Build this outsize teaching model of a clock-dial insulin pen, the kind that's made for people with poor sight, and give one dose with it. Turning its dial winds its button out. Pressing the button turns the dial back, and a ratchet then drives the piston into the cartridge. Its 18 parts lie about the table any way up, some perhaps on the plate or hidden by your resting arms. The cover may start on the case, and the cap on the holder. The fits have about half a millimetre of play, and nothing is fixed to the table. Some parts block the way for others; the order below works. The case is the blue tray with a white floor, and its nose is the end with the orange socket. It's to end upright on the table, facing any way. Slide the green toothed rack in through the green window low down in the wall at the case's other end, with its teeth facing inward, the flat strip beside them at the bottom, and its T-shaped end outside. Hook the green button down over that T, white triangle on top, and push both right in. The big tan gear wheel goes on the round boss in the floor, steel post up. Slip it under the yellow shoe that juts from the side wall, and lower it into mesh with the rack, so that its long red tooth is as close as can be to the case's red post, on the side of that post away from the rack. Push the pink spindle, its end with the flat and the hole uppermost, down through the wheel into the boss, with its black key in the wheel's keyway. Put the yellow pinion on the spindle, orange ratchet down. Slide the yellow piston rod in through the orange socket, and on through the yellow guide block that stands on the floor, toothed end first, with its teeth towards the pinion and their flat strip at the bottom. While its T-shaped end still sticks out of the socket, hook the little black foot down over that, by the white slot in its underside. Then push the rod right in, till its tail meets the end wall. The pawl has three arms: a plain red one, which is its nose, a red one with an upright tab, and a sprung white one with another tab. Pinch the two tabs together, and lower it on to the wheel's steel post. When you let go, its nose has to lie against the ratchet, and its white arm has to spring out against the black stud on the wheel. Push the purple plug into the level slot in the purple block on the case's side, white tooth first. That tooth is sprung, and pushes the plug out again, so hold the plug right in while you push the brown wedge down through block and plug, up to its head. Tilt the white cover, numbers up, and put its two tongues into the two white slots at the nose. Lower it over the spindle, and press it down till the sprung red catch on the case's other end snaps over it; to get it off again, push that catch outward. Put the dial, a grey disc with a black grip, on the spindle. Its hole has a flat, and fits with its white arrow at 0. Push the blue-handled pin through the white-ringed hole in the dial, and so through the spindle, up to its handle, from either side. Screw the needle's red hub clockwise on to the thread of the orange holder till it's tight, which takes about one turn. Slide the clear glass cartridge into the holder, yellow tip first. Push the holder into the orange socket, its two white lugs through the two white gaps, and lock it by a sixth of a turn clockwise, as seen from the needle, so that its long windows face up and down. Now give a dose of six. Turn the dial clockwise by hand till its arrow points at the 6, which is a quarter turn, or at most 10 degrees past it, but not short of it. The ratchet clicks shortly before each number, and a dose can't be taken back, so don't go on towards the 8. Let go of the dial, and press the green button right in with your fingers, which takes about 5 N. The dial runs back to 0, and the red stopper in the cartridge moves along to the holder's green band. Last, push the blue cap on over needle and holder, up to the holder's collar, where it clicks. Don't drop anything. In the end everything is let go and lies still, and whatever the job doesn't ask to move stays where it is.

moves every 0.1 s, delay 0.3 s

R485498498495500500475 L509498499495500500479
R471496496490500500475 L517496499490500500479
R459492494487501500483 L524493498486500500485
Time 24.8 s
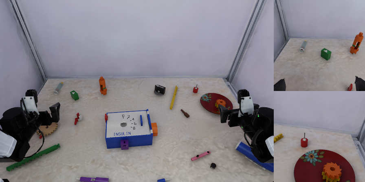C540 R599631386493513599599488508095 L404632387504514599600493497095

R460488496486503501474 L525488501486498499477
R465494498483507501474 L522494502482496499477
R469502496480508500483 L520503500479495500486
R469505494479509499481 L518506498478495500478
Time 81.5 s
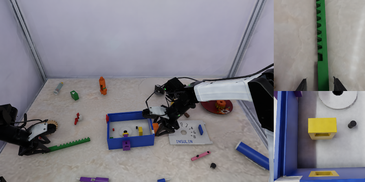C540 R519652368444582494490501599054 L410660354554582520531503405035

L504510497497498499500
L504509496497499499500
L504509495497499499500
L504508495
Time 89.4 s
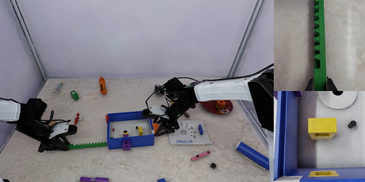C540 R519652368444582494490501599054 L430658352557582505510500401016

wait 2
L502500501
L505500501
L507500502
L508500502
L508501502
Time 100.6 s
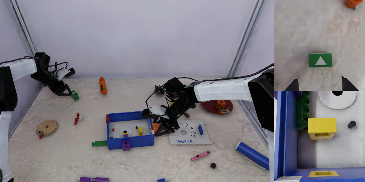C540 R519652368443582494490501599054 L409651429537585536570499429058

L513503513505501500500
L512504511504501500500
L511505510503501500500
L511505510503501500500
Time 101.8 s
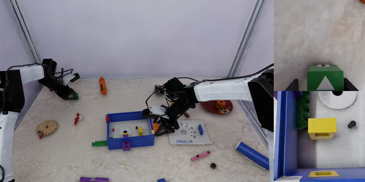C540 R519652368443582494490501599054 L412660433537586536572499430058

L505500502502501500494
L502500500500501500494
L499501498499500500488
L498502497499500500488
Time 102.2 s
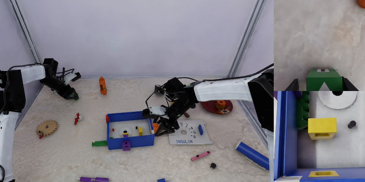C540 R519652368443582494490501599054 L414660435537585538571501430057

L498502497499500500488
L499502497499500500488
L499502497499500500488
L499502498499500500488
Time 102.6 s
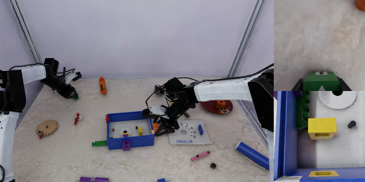C540 R519652368443582494490501599054 L414659435537584539571501429042

L499502498499500500494
L499502498499500500494
L500502498499500500494
L500502498499500500504
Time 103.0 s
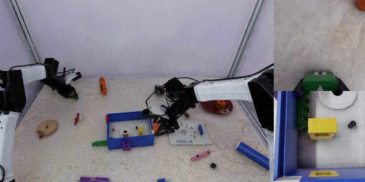C540 R519652368443582494490501599054 L414659435537584539571501429040

L500502498
L500502498
L500502498
L500502498
L500502498
L500501498
L500502498
L500502498
L500502498
L500501498
L500501498
L500481497
L500461497
L507459484499504500500
L514457474501507500500
L520456469505510500500
L518456480508509500500
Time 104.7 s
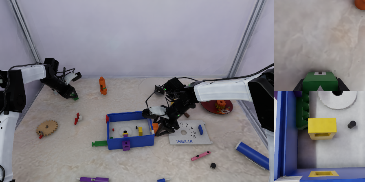C540 R519652368443582494490501599054 L415659433537586536571499429040

L522455484511511499500
L524459484511512499500
L526463474510513498500
L523463486511511498500
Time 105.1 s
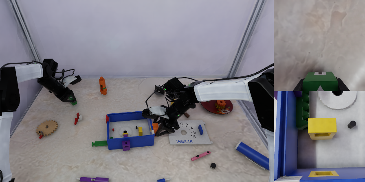C540 R519652368443582494490501599054 L417655421538588528568494427040

L525461487513512497500
L526461487513513497500
L528465476511514497500
L524465486511512496500
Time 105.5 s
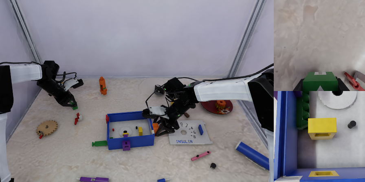C540 R519652368443582494490501599054 L422653410540589523561493421040

L525466485512512496500
L526469483511512496500
L528473473510514496500
L526472484510512496500
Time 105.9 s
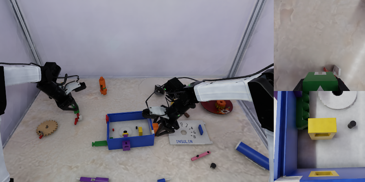C540 R519652368443582494490501599054 L427650401542589520554494416040

L526472485511512495500
L526474484511512495500
L528477473509513495500
L525476483510511495500
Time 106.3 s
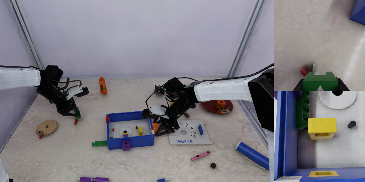C540 R519652368443582494490501599054 L432648391544588517546494411040

L526475484510511495500
L526477483510512495500
L529480474509513495500
L525479482509511495500
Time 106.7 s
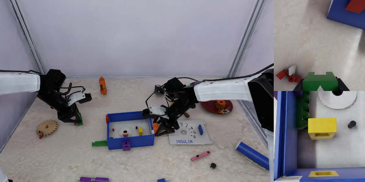C540 R519652368443582494490501599054 L437647380545588513538494408040

L526478483509511494500
L526479482509511494500
L529482474508513494500
L526481480508511494500
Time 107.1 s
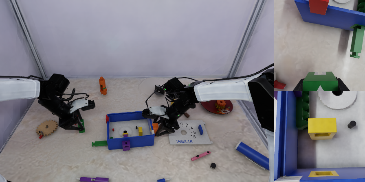C540 R519652368443582494490501599054 L442647370546588509529494405040

L524482486508510494500
L522484490508508494500
L522487489507508494500
L521487490507507494500
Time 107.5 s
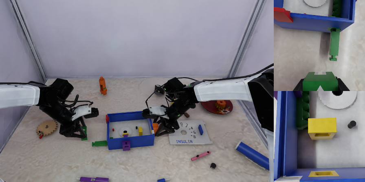C540 R519652368443582494490501599054 L447646360547588505520495402040

L518485497507505494500
L515487504507503493500
L512490509507502494500
L511492510507501494500
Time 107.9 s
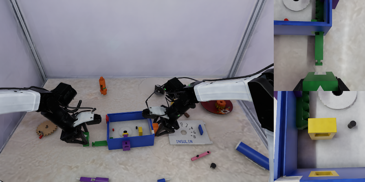C540 R519652368443582494490501599054 L450647354548588501513495401040

L511493511507501494500
L511494511506501494500
L511495512506501494500
L512494512506501494500
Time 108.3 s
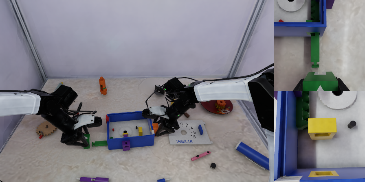C540 R519652368443582494490501599054 L451649353548588502512495401040

L511493511505501494500
L511491510505501495500
L511491510504501495500
L511490510504501495500
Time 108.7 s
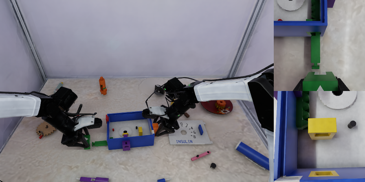C540 R519652368443582494490501599054 L451650353549587503512497401040

L510491509504501495500
L510491508503501496500
L508492507502501496500
L507493505502501497500
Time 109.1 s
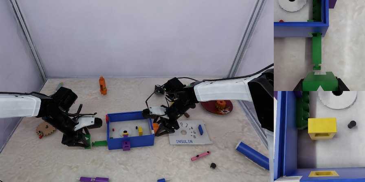C540 R519652368443582494490501599054 L452650354549587504512498401040

L505493506
L503493506
L502495504
L500498502
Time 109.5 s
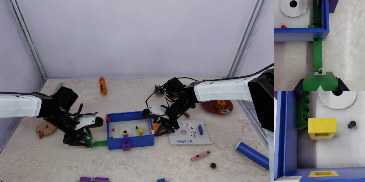C540 R519652368443582494490501599054 L453650354552585505511499401040

hold
hold
hold
L499502498
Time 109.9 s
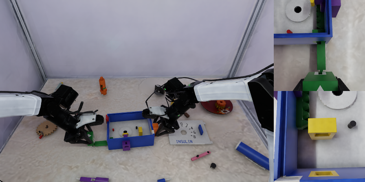C540 R519652368443582494490501599054 L454648356553585506511500401040

L498505497
L498505497
L498505497
L498505496
L497505495
L497505494
L497505495
L498503496
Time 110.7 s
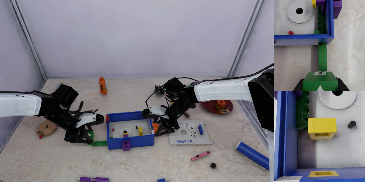C540 R519652368443582494490501599054 L454648356553584507511501401040

hold
hold
hold
hold
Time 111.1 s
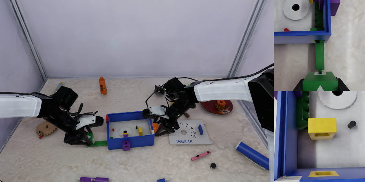C540 R519652368443582494490501599054 L454650355553585506511500401040

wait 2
L500501501
L500503501
L500506501
L500507500
L500509501
L500511501
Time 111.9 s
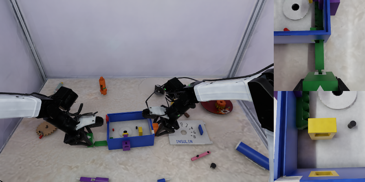C540 R519652368443582494490501599054 L454650355553585506511500401040

L500509501
L500508501
L499507500
L499507500
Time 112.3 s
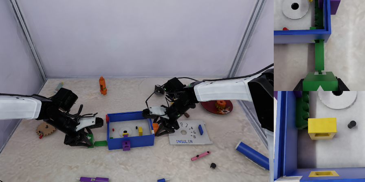C540 R519652368443582494490501599054 L454651355554584507511501401040

L499508499
L499507499
L499507499
L499505499
L499503500
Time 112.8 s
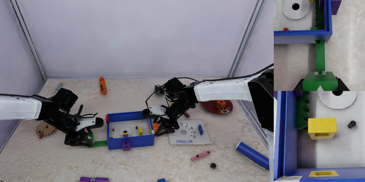C540 R519652368443582494490501599054 L454651355554584507511502401040

hold
hold
hold
L501503501
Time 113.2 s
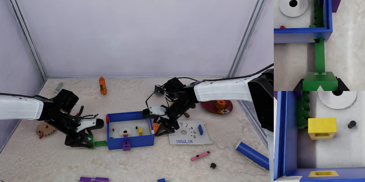C540 R519652368443582494490501599054 L454653355553585506511500401040

L502507501500499500500
L509505501
L515502502
L523498504
L528498505
L527498505
L523497505
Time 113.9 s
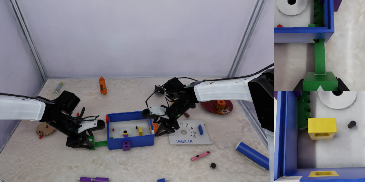C540 R519652368443582494490500599054 L455654355552585506512499401040

L518498504
L516498504
L515498503
L514498503
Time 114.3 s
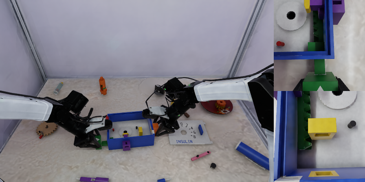C540 R519652368444582494490500599054 L462654355553585507511501401040

L513498503
L513498503
L510498503
L507498502
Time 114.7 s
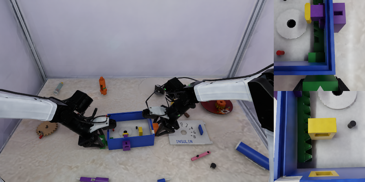C540 R519652368444582494490500599054 L465654356553584507511501401040

L504498502
L504498502
L504498502
L504498502
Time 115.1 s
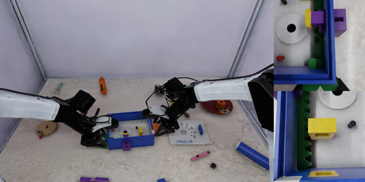C540 R519652368444582494490500599054 L467654356553584507512500401040

L504498502
L504498502
L504498502
L504498502
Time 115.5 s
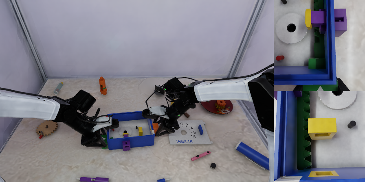C540 R519652368444582494490500599054 L467654356552585506512500401040

L503498502
L503498502
L503498502
R500500500500500501524 L502499501
